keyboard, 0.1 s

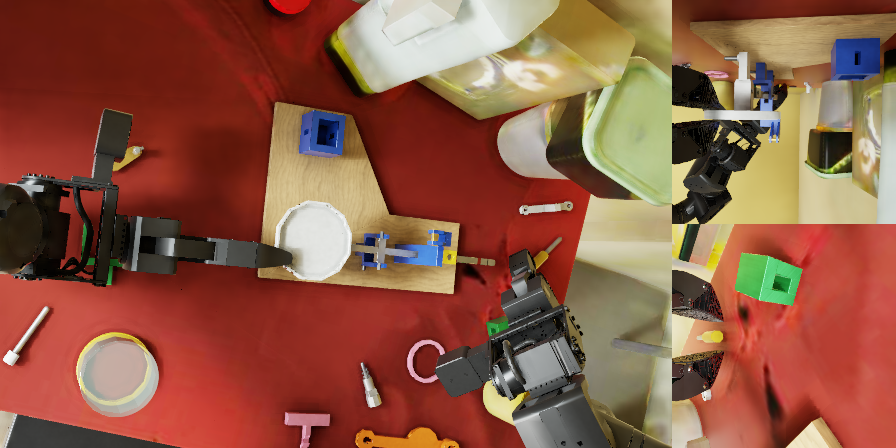R 633 857 -49, 52 76 38, -58 0 81, 29. L 237 770 -27, 99 0 -10, 0 -100 0, 9. Camera 868, 37 93 1, 93 -37 0

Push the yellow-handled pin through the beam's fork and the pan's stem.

R> a1 r1 s1 x29 L> x9
